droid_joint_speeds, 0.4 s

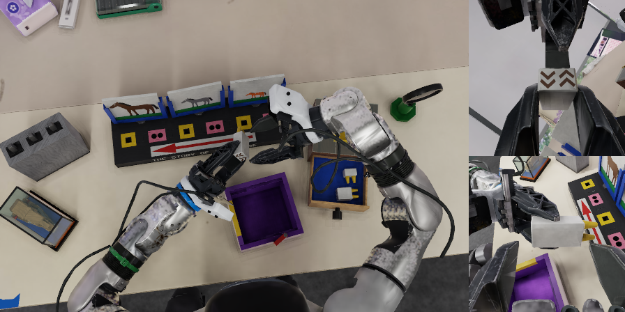R joints -75 -57 40 10 53 51 70, 304 -44 204, -7 86 -50, 95 -10 -31, 59. L joints -29 40 -39 -13 15 -16 10, 301 -16 193, 55 -79 29, -31 -51 -80, 25. Camera 70 17 958, 28 -3 -96, -11 -99 0

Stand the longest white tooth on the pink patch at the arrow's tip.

[0.10, -0.19, 0.15, -0.10, -0.44, -0.65, 0.32, 0.54, 0.26, -0.06, 0.14, -0.25, -0.38, 0.48, 0.01, 1.00]
